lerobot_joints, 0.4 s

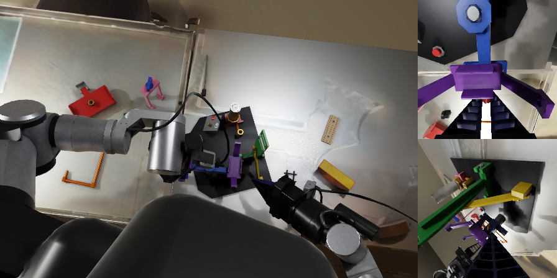R joints -1 -47 33 -101 -98 32 -47, 279 -85 104, 36 73 -58, -68 -22 -70, 0. L joints -41 45 -62 -115 46 90 93, 244 145 92, -1 1 -100, -97 -23 0, 14. Camera 140 -1 973, 23 9 -97, 35 -94 0
{"right_j1.pos": -1.5, "right_j2.pos": -47.1, "right_j3.pos": 32.7, "right_j4.pos": -100.5, "right_j5.pos": -97.9, "right_j6.pos": 32.3, "right_j7.pos": -47.2, "right_grip.pos": 0, "left_j1.pos": -40.9, "left_j2.pos": 44.6, "left_j3.pos": -61.9, "left_j4.pos": -114.8, "left_j5.pos": 46.0, "left_j6.pos": 89.7, "left_j7.pos": 92.5, "left_grip.pos": 13}

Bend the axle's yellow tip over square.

{"right_j1.pos": -3.4, "right_j2.pos": -52.4, "right_j3.pos": 38.8, "right_j4.pos": -116.0, "right_j5.pos": -58.8, "right_j6.pos": 32.1, "right_j7.pos": -26.9, "right_grip.pos": 0, "left_j1.pos": -41.0, "left_j2.pos": 44.6, "left_j3.pos": -61.8, "left_j4.pos": -115.0, "left_j5.pos": 45.9, "left_j6.pos": 89.4, "left_j7.pos": 92.6, "left_grip.pos": 0}
